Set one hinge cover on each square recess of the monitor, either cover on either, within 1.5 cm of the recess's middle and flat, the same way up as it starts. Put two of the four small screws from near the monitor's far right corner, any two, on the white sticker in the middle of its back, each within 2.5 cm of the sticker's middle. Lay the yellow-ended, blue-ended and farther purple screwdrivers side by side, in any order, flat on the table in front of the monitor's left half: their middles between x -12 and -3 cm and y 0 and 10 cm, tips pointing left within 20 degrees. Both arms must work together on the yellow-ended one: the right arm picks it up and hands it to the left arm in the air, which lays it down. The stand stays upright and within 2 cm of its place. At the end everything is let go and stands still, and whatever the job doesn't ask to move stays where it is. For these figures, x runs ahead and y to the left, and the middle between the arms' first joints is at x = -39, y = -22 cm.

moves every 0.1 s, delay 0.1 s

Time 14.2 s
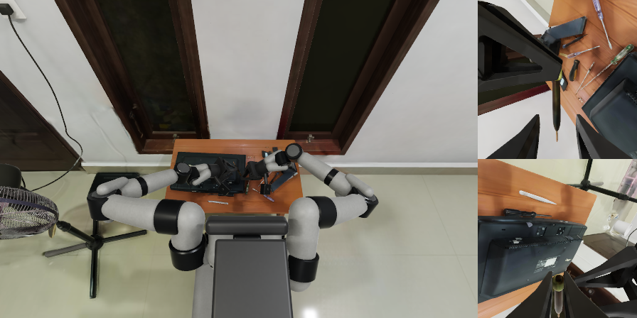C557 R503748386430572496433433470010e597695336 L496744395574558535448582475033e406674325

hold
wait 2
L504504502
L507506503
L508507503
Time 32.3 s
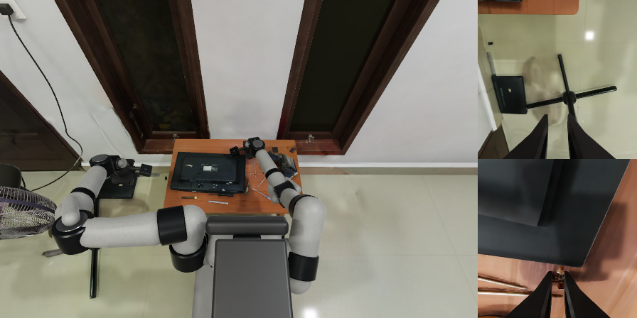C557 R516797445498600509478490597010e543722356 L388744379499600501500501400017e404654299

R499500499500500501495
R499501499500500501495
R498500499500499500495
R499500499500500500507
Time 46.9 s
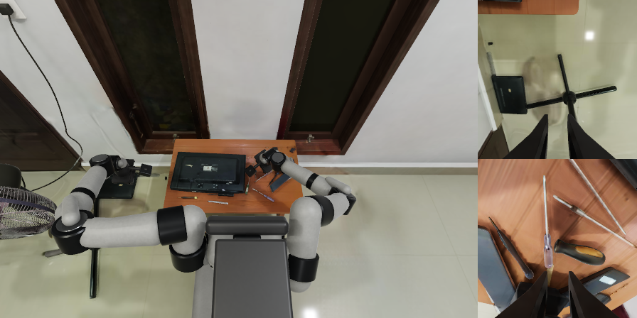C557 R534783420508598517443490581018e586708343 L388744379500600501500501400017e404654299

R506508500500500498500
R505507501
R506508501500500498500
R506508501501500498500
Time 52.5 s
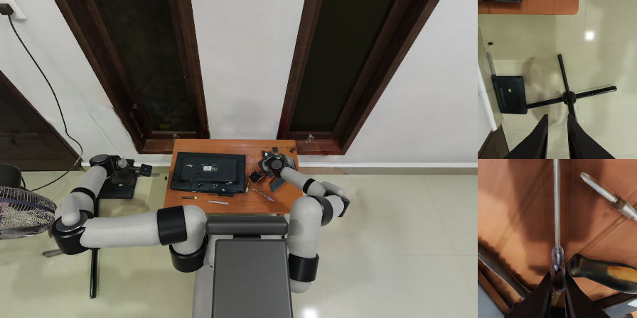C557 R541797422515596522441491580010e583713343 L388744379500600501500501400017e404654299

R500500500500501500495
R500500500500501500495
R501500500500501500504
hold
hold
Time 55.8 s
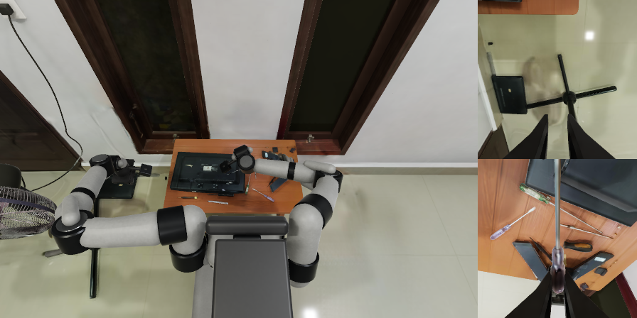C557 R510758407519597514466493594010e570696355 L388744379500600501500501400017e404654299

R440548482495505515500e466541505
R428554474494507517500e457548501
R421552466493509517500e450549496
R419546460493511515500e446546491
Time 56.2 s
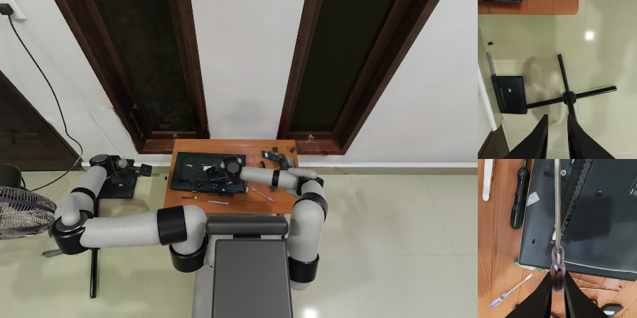C557 R485779399499600507479493597010e557711355 L388744379500600501500501400017e404654299

R422536458493512513500e444540487
R429524458494511511500e448531484
R441515462495510509500e456522484
R455508470496508506500e466514487
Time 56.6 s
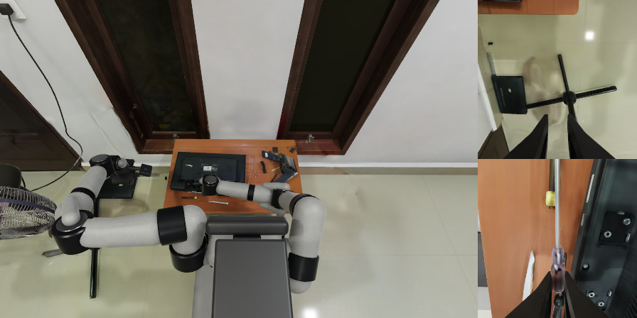C557 R459791385486599502496498600010e538724350 L388744379500600501500501400017e404654299

R473503481497505503500e478508491
R487499491e491503496
R496499497
hold
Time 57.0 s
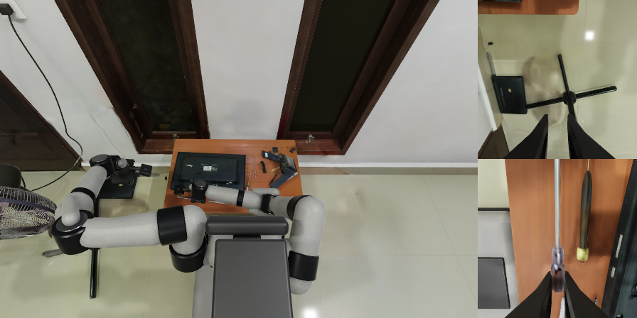C557 R452791380483599500501500600010e531727347 L388744379500600501500501400017e404654299

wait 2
R499504499
R499508499
R499510499
R497508500
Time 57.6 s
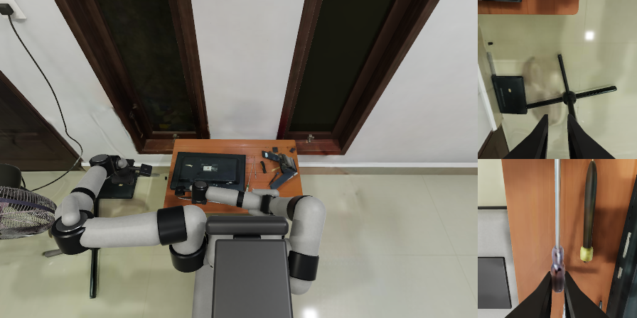C557 R453794379484599499502501600010e531728347 L388744379500600501500501400017e404654299

R497505501
R497503501
R498503501
R499504501
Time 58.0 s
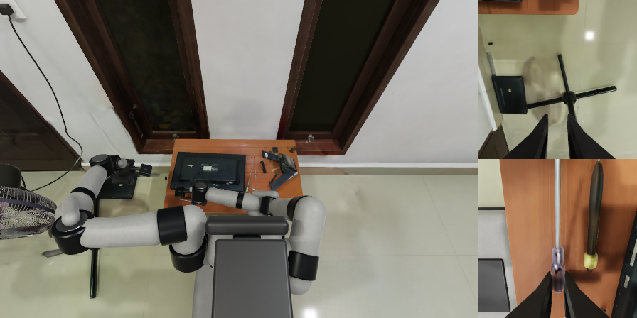C557 R452796379483599500501500600010e530728346 L388744379500600501500501400017e404654299

R498503501500499501514
R498502500500499501507
hold
hold
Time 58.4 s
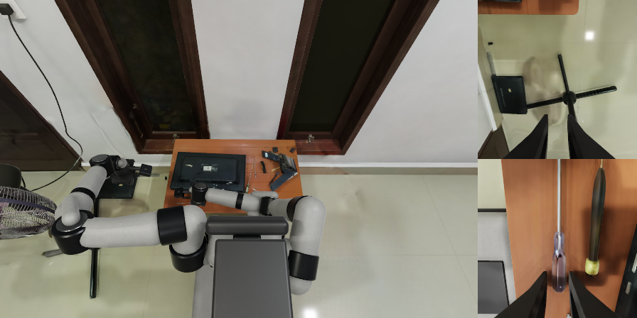C557 R451796379483599499501501600018e530729346 L388744379500600501500501400017e404654299

R499499502
R499499502
hold
R501488504
R503477507
R508463514499492497500
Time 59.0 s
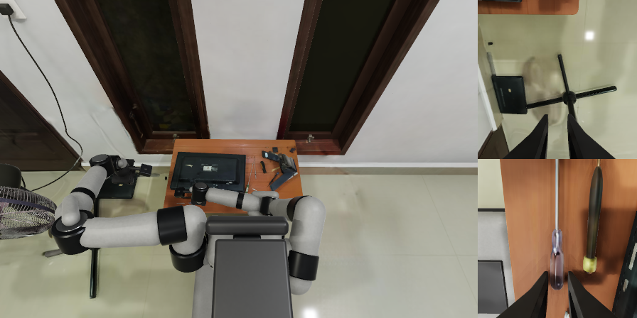C557 R452793381483599501500499600017e532725348 L388744379500600501500501400017e404654299

R513457518498486494500
R516452526501482493500
R518456525500481492500
R521458526499481491500
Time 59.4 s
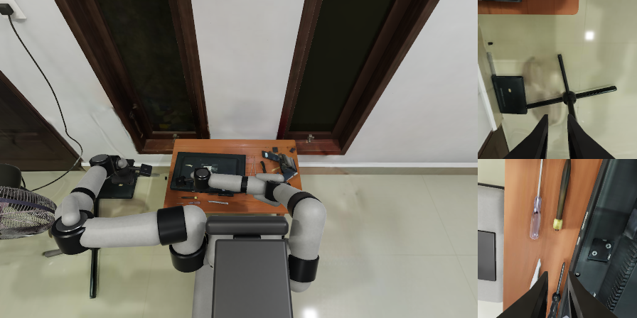C557 R458776390492600497478502598017e535709357 L388744379500600501500501400017e404654299

R522458528499482491500
R522458529499483491500
R523460529499483491500
R524461529499483491500e504452504
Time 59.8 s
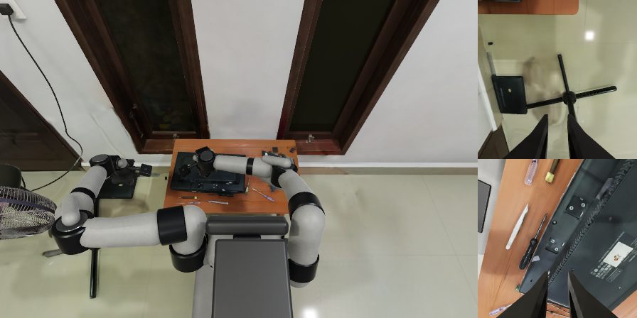C557 R466760401505600496453506588017e539692362 L388744379500600501500501400017e404654299

R525462529499483491500e501451501
R524460532501484491500
R522463528499484492500
R514478515499491495500
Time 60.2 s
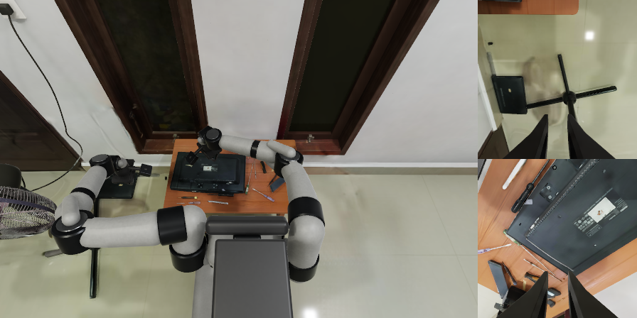C557 R474745413516599497434513574017e539678362 L388744379500600501500501400017e404654299

R508493504500499497500e497489498
R503500498e496492498
hold
R498498500
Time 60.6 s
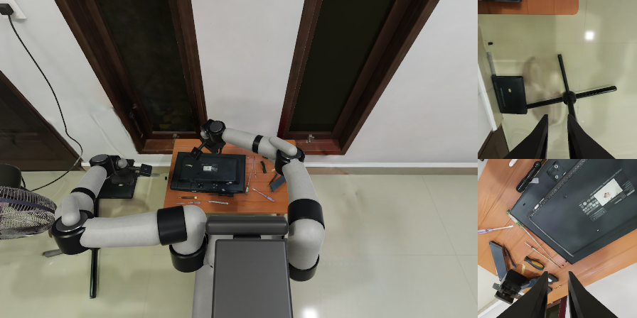C557 R477743415519598498434515573017e539674362 L388744379500600501500501400017e404654299

R498499499
R498499499
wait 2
R513510506501499500500e507503500
R550538522504497498500e527512501
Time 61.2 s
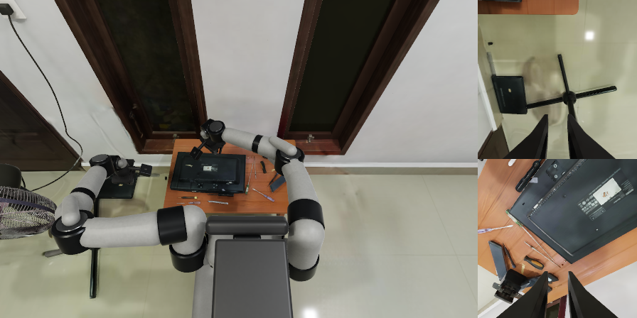C557 R477744416518598499433513573017e543676362 L388744379500600501500501400017e404654299

R599573530505494494500e550523498
R582559519501498494500e539519498
R593567503498496495500e543520492
R601576487498488497500e551520486
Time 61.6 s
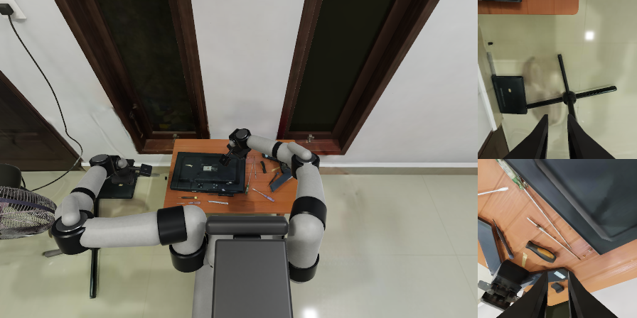C557 R509767425523597506428513568017e557682360 L388744379500600501500501400017e404654299

R581561481496494496500e539516488
R581555470493498496500e535515486
R544531479497493501500e523507489
R525520483497496500500e514504493
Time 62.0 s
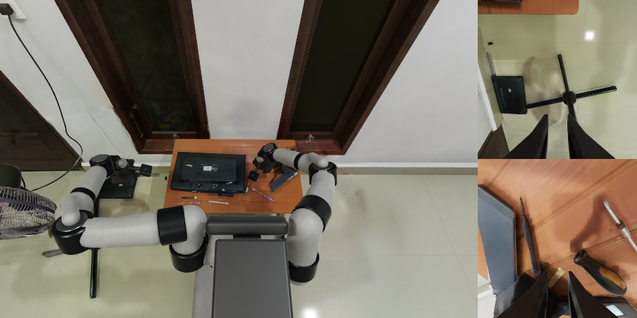C557 R540790416526597503422519560017e569687356 L388744379500600501500501400017e404654299

R511509491
R498500499
R496498501
R497498501
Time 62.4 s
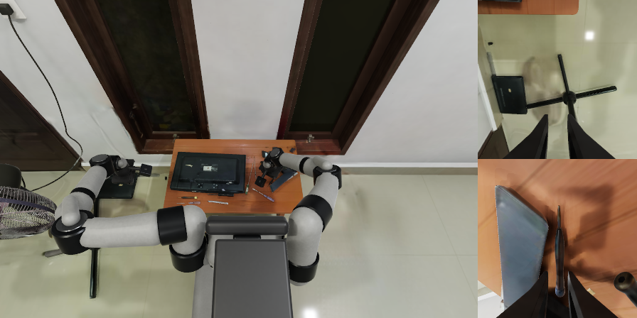C557 R545793413527596500423522560017e572688354 L388744379500600501500501400017e404654299

R497499500
R497499500
R497499500
R497499500
R497499500
R497499500
R498499500
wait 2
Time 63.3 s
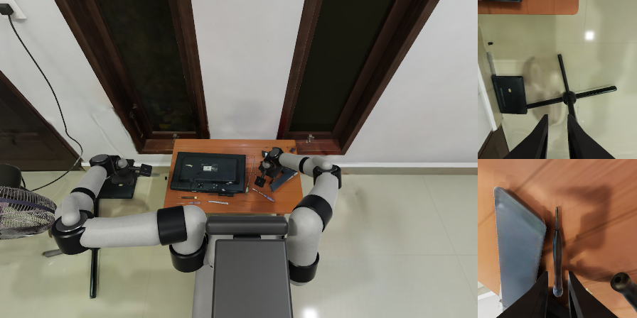C557 R544793413527596500423522560017e572688355 L388744379500600501500501400017e404654299

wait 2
R500500498
R499500496
R501500497
R503502499
R504505499
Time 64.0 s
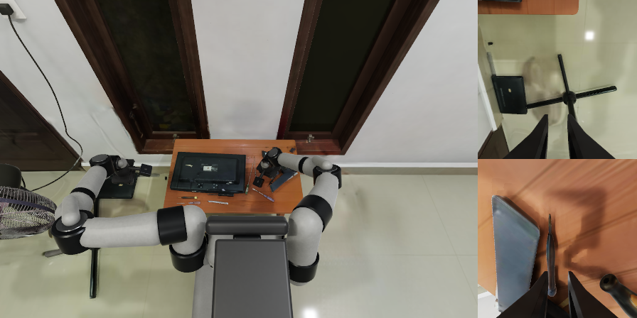C557 R542792413526597501421521558017e571688355 L388744379500600501500501400017e404654299

R504506498
R504506499
R505508499
R506508499
R504508499
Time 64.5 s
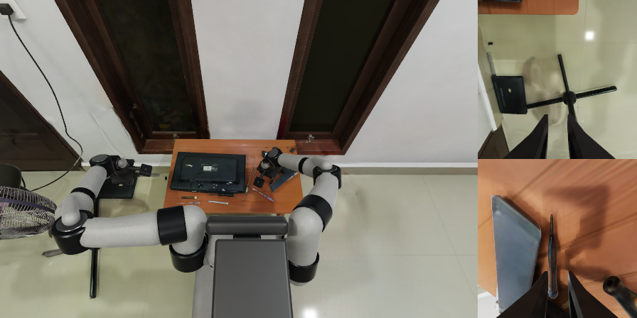C557 R543794412527596501422521558017e571688355 L388744379500600501500501400017e404654299

R503508500
R504508500
R504507500
R504505501500502500495
